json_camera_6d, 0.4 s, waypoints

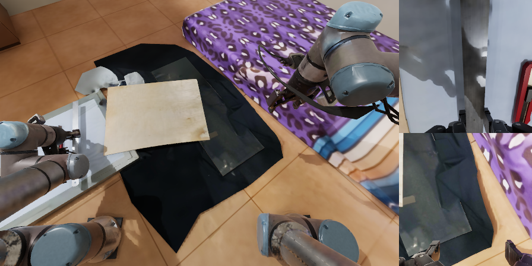R 298 -85 587, -1 44 90, 99 -15 8, 88. L -574 15 741, -17 3 99, -95 25 -17, 26. Camera 758, 1 -44 -90
{"right": {"position": [0.298, -0.085, 0.587], "rotation": [-0.171, -0.884, 0.436, 0.985, -0.150, 0.082], "gripper": 0.088}, "left": {"position": [-0.574, 0.015, 0.741], "rotation": [0.255, 0.967, 0.015, -0.953, 0.254, -0.167], "gripper": 0.026}}

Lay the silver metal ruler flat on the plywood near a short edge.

{"right": {"position": [0.298, -0.085, 0.587], "rotation": [-0.171, -0.884, 0.436, 0.985, -0.150, 0.083], "gripper": 0.087}, "left": {"position": [-0.424, -0.054, 0.735], "rotation": [0.225, 0.974, 0.006, -0.961, 0.223, -0.166], "gripper": 0.000}}
